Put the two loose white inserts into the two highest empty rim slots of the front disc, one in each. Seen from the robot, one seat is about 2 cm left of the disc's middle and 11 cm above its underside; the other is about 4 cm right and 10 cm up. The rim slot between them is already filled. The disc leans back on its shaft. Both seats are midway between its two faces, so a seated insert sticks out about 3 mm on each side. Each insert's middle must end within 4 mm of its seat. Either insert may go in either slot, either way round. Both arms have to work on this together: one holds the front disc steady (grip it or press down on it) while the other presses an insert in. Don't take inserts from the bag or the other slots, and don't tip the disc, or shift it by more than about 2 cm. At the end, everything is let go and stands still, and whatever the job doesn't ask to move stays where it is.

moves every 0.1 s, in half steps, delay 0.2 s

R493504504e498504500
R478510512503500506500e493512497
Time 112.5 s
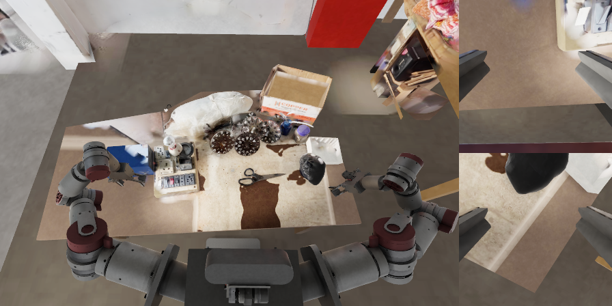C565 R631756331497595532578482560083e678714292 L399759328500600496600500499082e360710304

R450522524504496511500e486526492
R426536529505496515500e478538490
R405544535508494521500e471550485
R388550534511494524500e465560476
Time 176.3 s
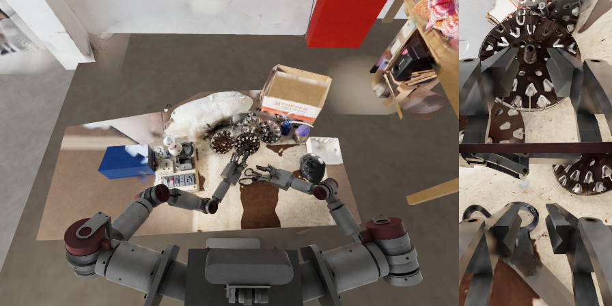C565 R541786358431554549558500582026e643750266 L530778381547520586554571454030e437721310

L481500485471498506500
L481504485465500507500
L482502489463498507500
L482502491463498507500
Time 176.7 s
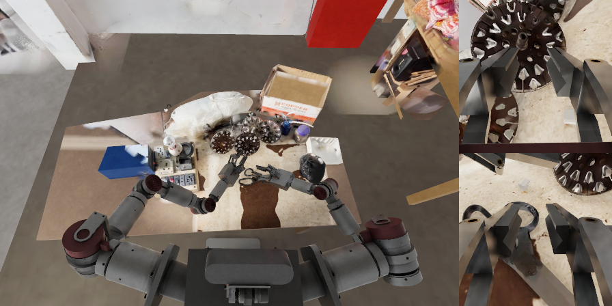C565 R541786358431554549558500582026e643750266 L526779377545537581551563442030e431716317

L486502491462498505500
L484502491463498507500
L486502491463498507500
L488500490463498507500
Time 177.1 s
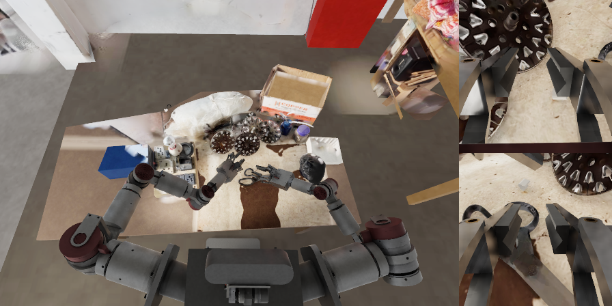C565 R541786358431554549558500582026e643750266 L523781374542561567548548427030e426705323

L488500490463500507500
L488498490462498505500
L493496495478496502500
L497498494480498502500
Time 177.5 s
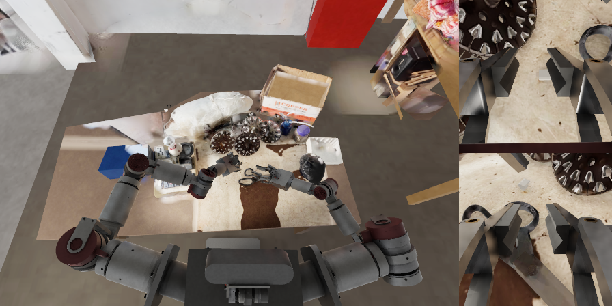C565 R541786358431554549558500582026e643750266 L520783370538580547545529415030e426693327

L492508491474500505500
L495504493476496503500
L499506494480498502500
L499508494482500503500
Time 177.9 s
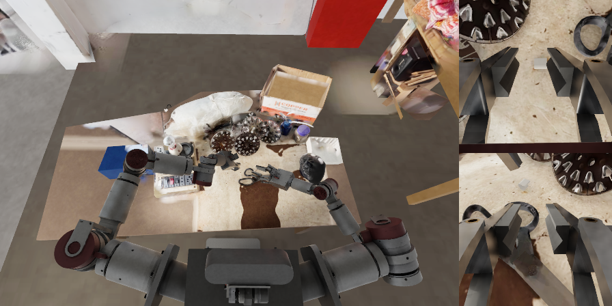C565 R541786358431554549558500582026e643750266 L518784369535588533545516412030e427687328

L501508494484498503500
L501508494486498503500
L500508492486498503500
L501506494492498500500
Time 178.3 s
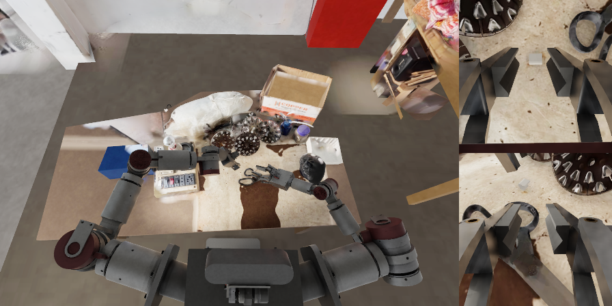C565 R541786358431554549558500582026e643750266 L518785368532592523544506411030e431686327

L503506495
L500508500498500500500
L500506502
L502506500
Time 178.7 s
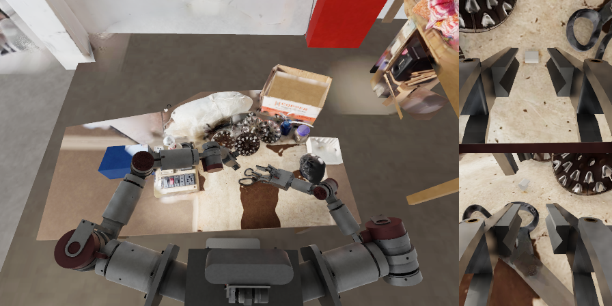C565 R541786358431554549558500582026e643750266 L518787367532593518545502411030e433687326

L502506500498500500500
L502506500
L502506498
L502504498498500500500
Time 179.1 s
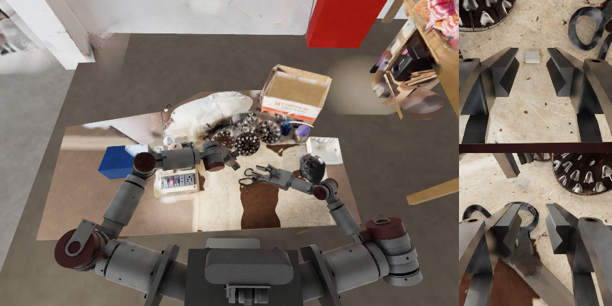C565 R541786358431554549558500582026e643750266 L518788368532593517545501411030e434688326

L502504500
L502506500
L502506500498500500500
L502504500
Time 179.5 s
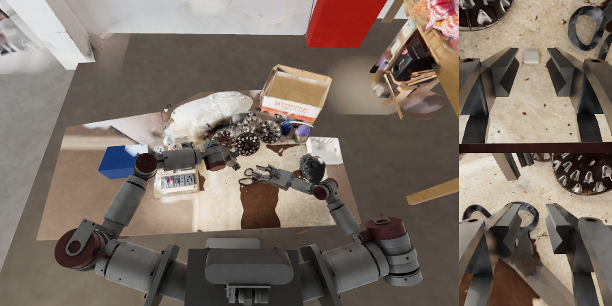C565 R541786358431554549558500582026e643750266 L518789367531594517545501411030e435689325

L502504498
L500506500498500500500
L500504500
hold
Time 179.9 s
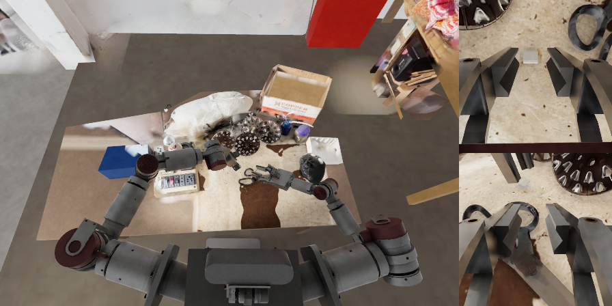C565 R541786358431554549558500582026e643750266 L518790367531594516545500411030e436690325

hold
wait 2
L502506502
L504510501
L504510501498500500500
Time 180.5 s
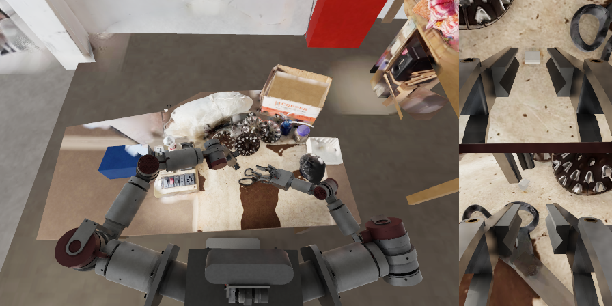C565 R541786358431554549558500582026e643750266 L518790368531594515545500411030e437690324

L502508502
L504508499
L504508497
L502506500498500500500
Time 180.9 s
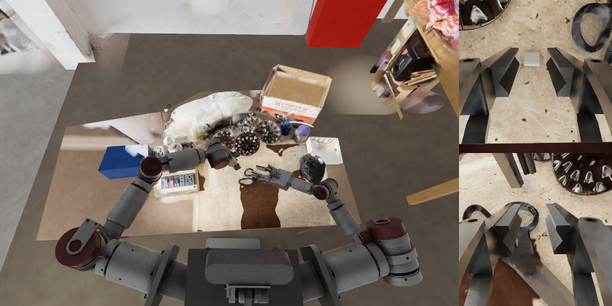C565 R541786358431554549558500582026e643750266 L519792368531594514545499411030e439692323

L502504502
L504506499
L502506500
hold
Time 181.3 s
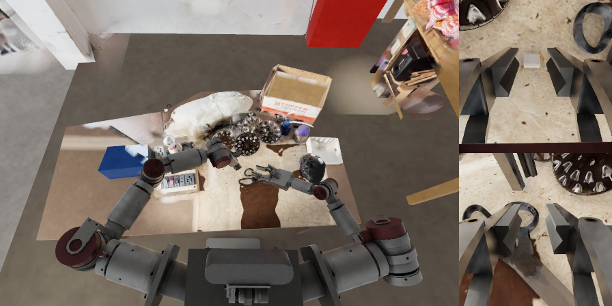C565 R541786358431554549558500582026e643750266 L520793368531594514545498411030e441693322

L500504500498502502500
L502504500e517502491
L506504497
L502504502
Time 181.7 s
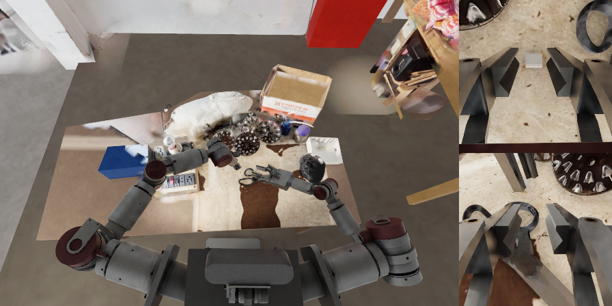C565 R541786358431554549558500582026e643750266 L519794369530594513545498410030e443694321

L502506502
L502506500
L502504500
L502504500
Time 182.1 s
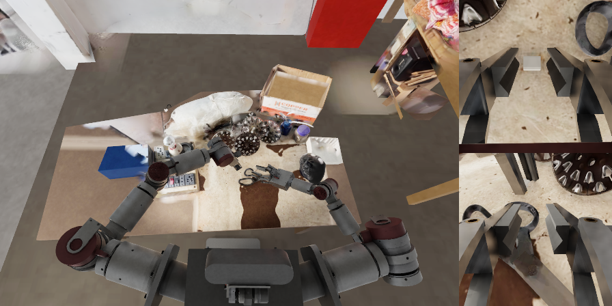C565 R541786358431554549558500582026e643750266 L520795369530594513544498410030e445695319

L500502500498500500495
L500500500498500500495
L502500498500498500491
L502502498500500500494e493496505
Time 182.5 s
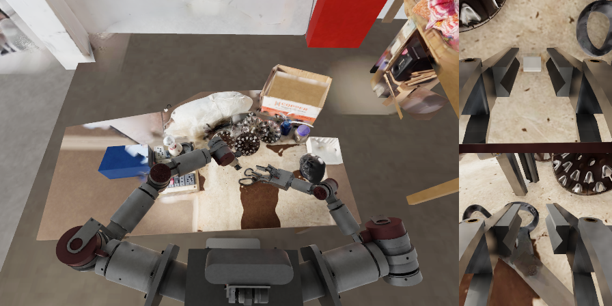C565 R541786358431554549558500582026e643750266 L520795369530595512544498410027e446695318

L498500502500500500495
hold
hold
hold
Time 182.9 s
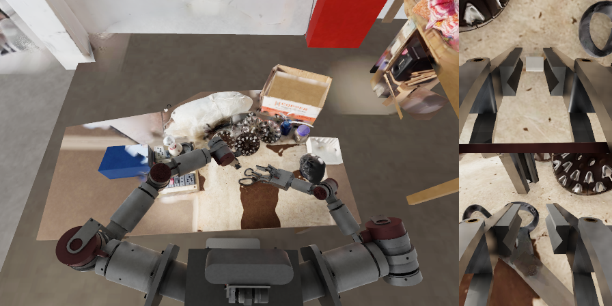C565 R541786358431554549558500582026e643750266 L520795369530595513545498411022e446695319

L500500498500500500495
L500500498500500500495
L500500500500502500494
hold
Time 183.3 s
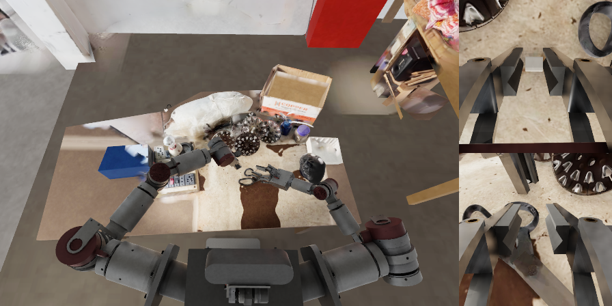C565 R541786358431554549558500582026e643750266 L520795369530595513545498411020e446694319

hold
hold
hold
hold
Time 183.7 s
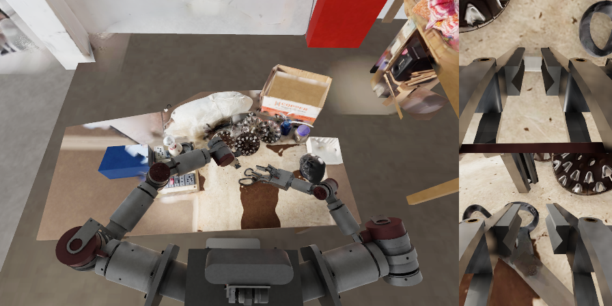C565 R541786358431554549558500582026e643750266 L520795369530595513545498411016e444694320

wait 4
L502494500502498498500
L502486500503496495500
L497486505510494488500
L496488509517492480500
L490492512522492479500
L490492512524490477500
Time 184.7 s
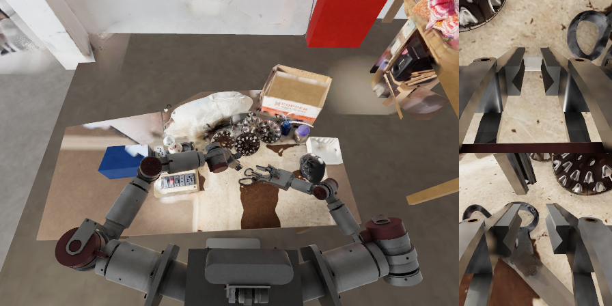C565 R541786358431554549558500582026e643750266 L522794367536592518549498413016e436692324

L494494509526492477500
L492498512526490479500
L491504506524490479500
L491508504522488477500
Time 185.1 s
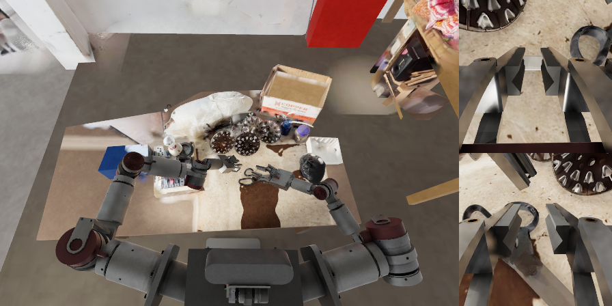C565 R541786358431554549558500582026e643750266 L521791368549579536558502418016e419696328

L488512502520486478500
L490514500520486480500
L490516500522486479500
L490516500522486477500
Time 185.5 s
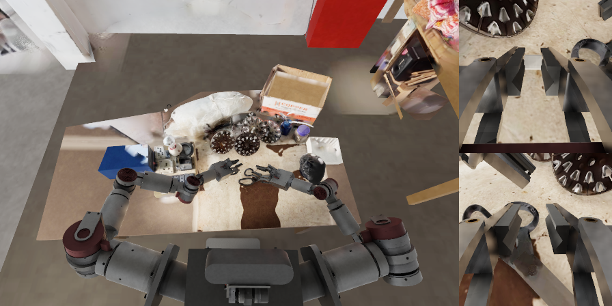C565 R541786358431554549558500582026e643750266 L521790369559560554566503425016e407719317

L491516498520486478500
L491516496520486480500
L493514495523486481500
L495514497523486481500
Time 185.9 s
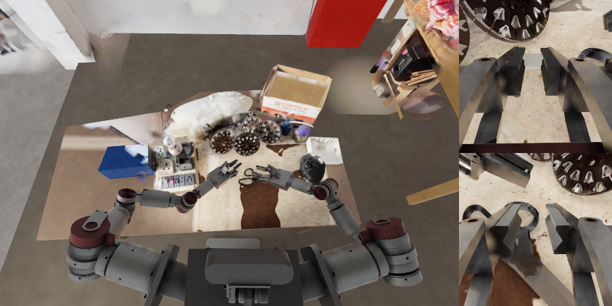C565 R541786358431554549558500582026e643750266 L520790369561542567574500432016e405733305

L497510496518490486500
L499506496513494493500
L496504503508496498500
L497504505
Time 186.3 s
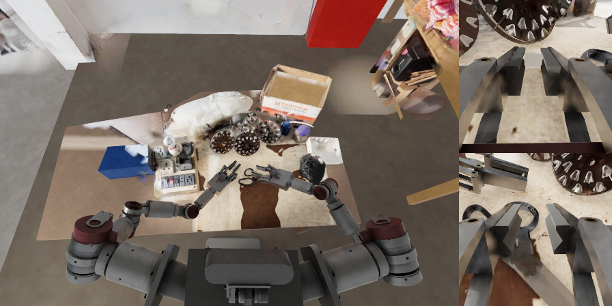C565 R541786358431554549558500582026e643750266 L519792368560525576579497439016e409741296

L495504507
L495504507
L495502507
L493502507
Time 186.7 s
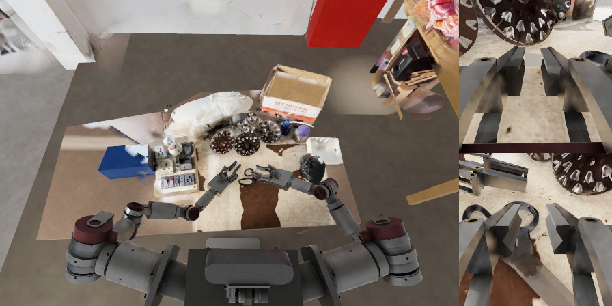C565 R541786358431554549558500582026e643750266 L520792368560523577579498439016e411741295

L497502505
hold
hold
hold
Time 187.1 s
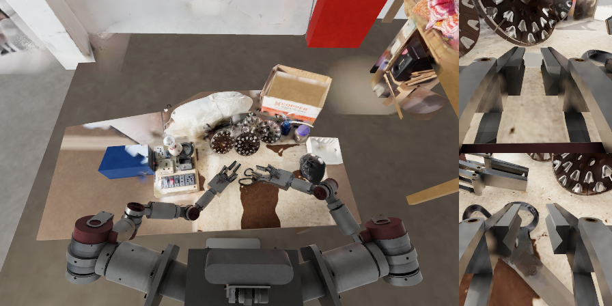C565 R541786358431554549558500582026e643750266 L519792369559523577580499440016e411741295

hold
L498502500
L498504500
L500506500
L500506500
hold
L502502500
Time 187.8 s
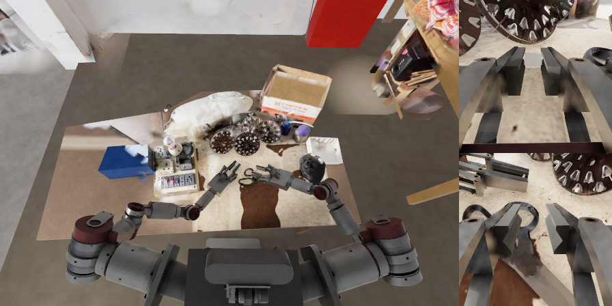C565 R541786358431554549558500582026e643750266 L519793369559523578580499440016e411741294

L502504500
L500504498
L500504500
L500500500500500500500
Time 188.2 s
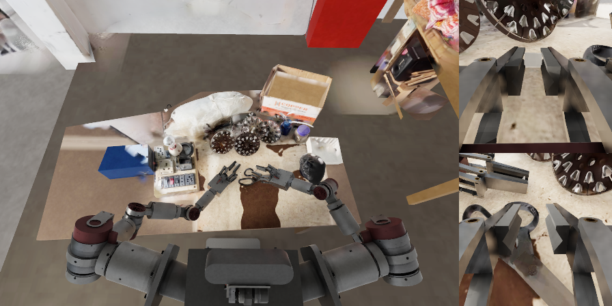C565 R541786358431554549558500582026e643750266 L519794369559523578580499440016e412741294

L500500500
L510486498
L509488496
L502484500
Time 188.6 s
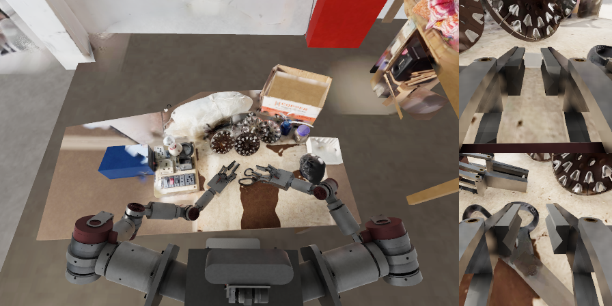C565 R541786358431554549558500582026e643750266 L518794369558523578581498441016e411741294

L500490500
L498496502
hold
hold
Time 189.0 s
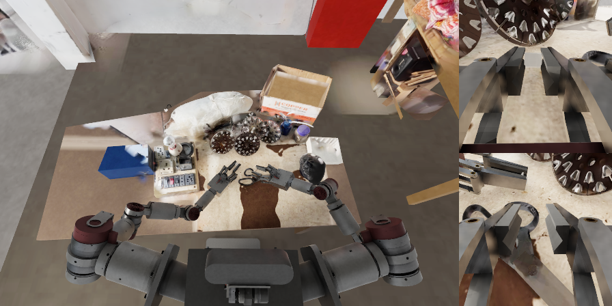C565 R541786358431554549558500582026e643750266 L519792369559523578580498440016e410741294

hold
L493500495500500502514
L488500490499500504514
L486502491496498503509
L486502491494498503500
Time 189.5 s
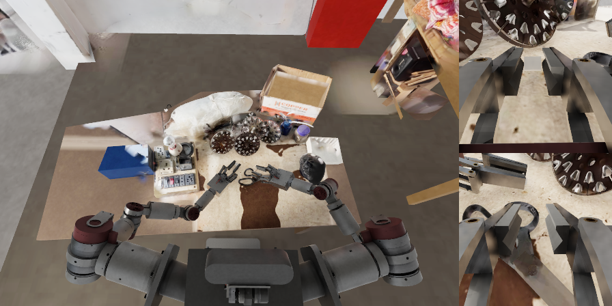C565 R541786358431554549558500582026e643750266 L518791368558523578580499440024e409741295

L490502492
L491502494
L490502492498500502500
L490500492496498503500
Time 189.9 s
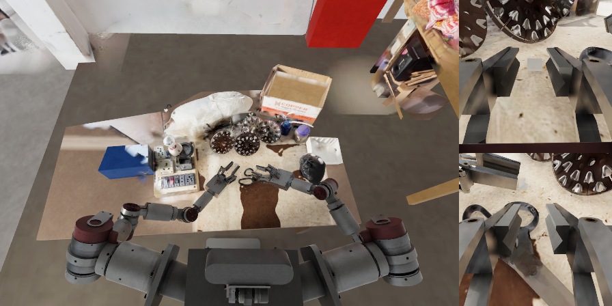C565 R541786358431554549558500582026e643750266 L516791366557527578581499441028e406741294

L491500494
L493502495496500501500
L493502495
L493500495
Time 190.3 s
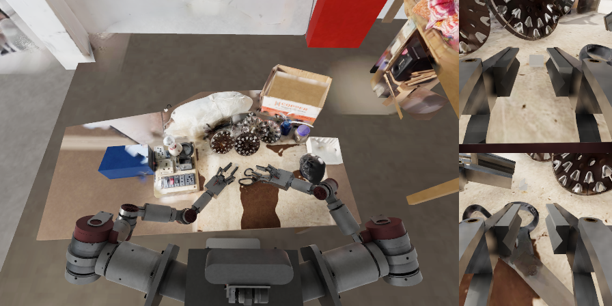C565 R541786358431554549558500582026e643750266 L514791365556529578581500441028e405742293

L493502495498498502500
L495502497
hold
L498500498
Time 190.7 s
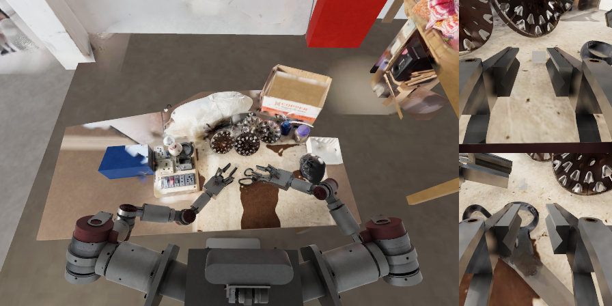C565 R541786358431554549558500582026e643750266 L513791364556530577581500442028e403742293

L495502497
L495504497
L497504496498500502500
L497502496
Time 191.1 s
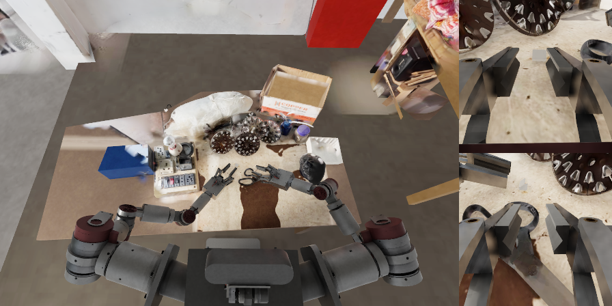C565 R541786358431554549558500582026e643750266 L512792364555531577581500442028e403742293

L495502497
L495502497
L495504497
L497504496
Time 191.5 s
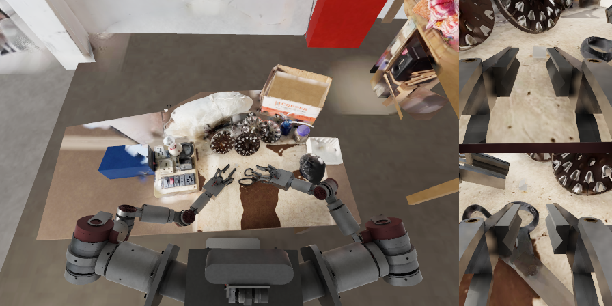C565 R541786358431554549558500582026e643750266 L512792363555532577581500442028e402742293

L497502496498500500500
hold
hold
hold
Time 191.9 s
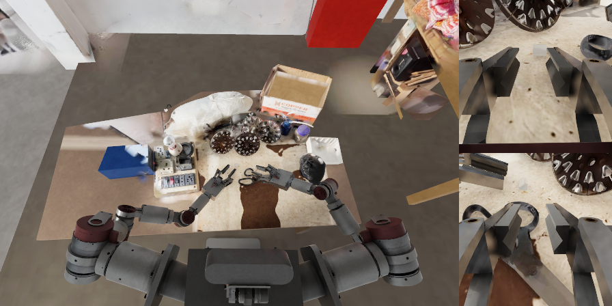C565 R541786358431554549558500582026e643750266 L511792363555532577581500442028e402742292

hold
L500498500493500505500
L502494502486500511500
L505490505476498513500
L507488507472498516500
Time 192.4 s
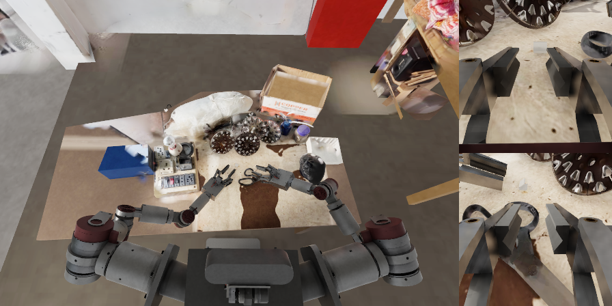C565 R541786358431554549558500582026e643750266 L511793362554539575581501441028e402741294

L510486508471498518500
L512488508469500518500
L516488509469500518500
L516488511473498518500
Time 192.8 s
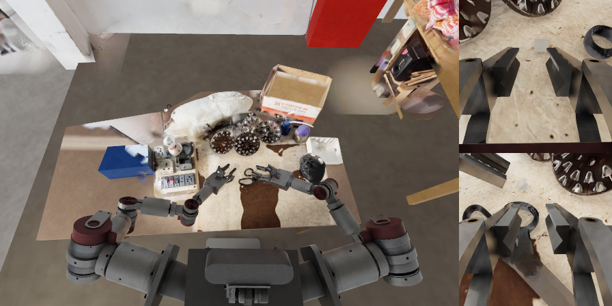C565 R541786358431554549558500582026e643750266 L511792363547558567581501442028e406736301

L514488508483498509500
L513490506485500509500
L509498506482500512500
L514494508482500512500
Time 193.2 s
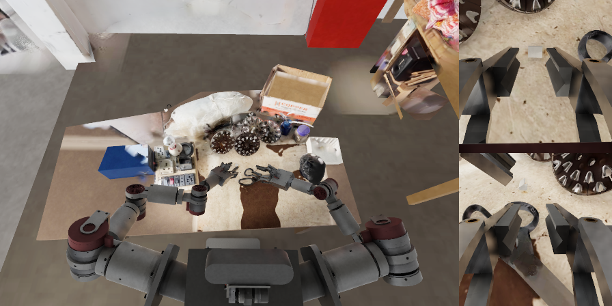C565 R541786358431554549558500582026e643750266 L514791364539573555581500442028e415728311

L509494506489500506500
L509494504491500506500
L507500503487500509500
L511494504487500509500
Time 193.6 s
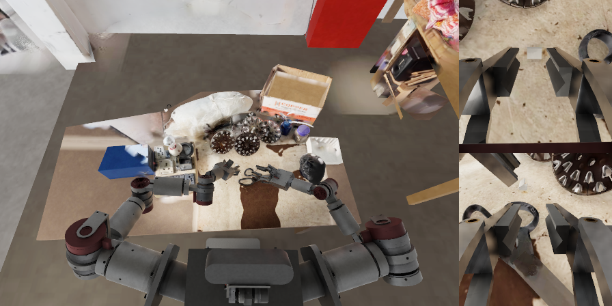C565 R541786358431554549558500582026e643750266 L515791365534582547581500442028e422721315

L509494504489500506500
L509496502491500506500
L507498503491500506500
L507498503491500506500
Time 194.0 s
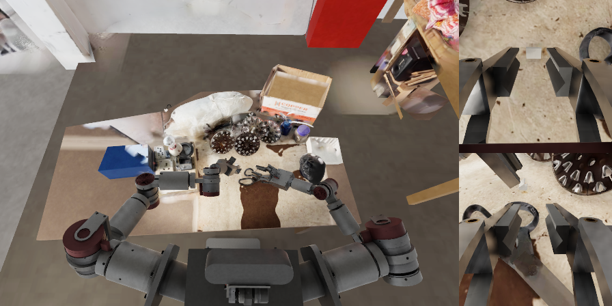C565 R541786358431554549558500582026e643750266 L516791366528588539581500442028e429716317

L507496503491500506500
L507496503493500505500
L507496503493500504500
L506498501491500504500e527466505
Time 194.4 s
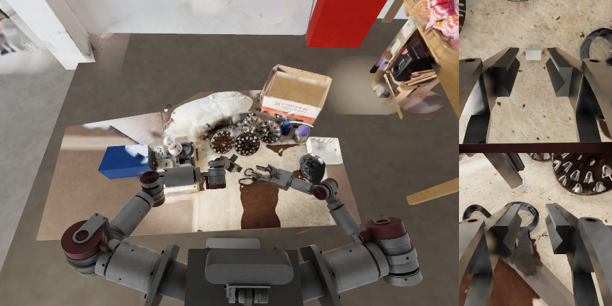C565 R541786358431554549558500582026e643750266 L517791367524591534581500441028e434711318

L506498501493500505500e531464502
L507494505493500505500
L509496502493500505500
L509496502493500505500
